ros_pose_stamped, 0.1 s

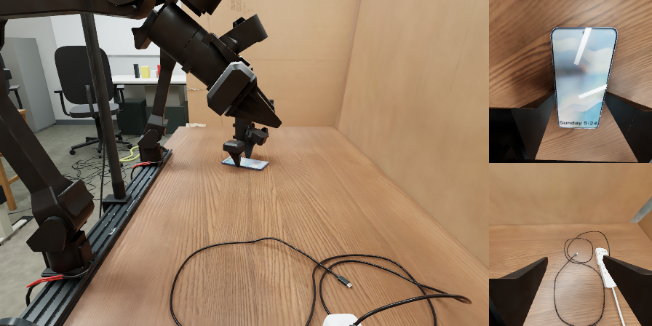R 351 -240 302, 77 2 -64, 1 -100 -1, 86. L 308 299 14, 0 0 -100, -44 -90 0, 74. Camera 315 -670 397, 0 93 -38, 100 0 0
right_pose: {position: {x: 0.3512, y: -0.2402, z: 0.3021}, orientation: {x: -0.904, y: -0.005, z: -0.427, w: 0.007}}
right_gripper: {position: 0.0860}
left_pose: {position: {x: 0.3084, y: 0.2987, z: 0.0139}, orientation: {x: 0.974, y: -0.227, z: 0.000, w: 0.000}}
left_gripper: {position: 0.0737}

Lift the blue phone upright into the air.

left_pose: {position: {x: 0.3084, y: 0.2987, z: 0.0140}, orientation: {x: 0.974, y: -0.227, z: 0.001, w: 0.000}}
left_gripper: {position: 0.0328}
